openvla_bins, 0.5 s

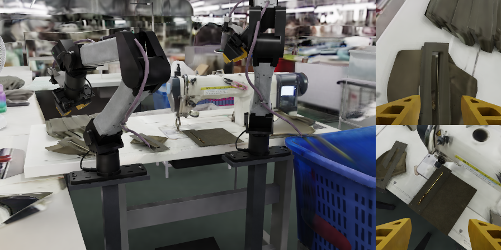R 147 -225 1281, -54 62 56, 58 -21 79, 50. L -360 -52 1174, -31 51 80, 74 -40 54, 35. Camera 418, 0 -96 -27

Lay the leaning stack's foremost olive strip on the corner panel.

128 128 128 128 128 128 137 128 128 128 129 128 128 97
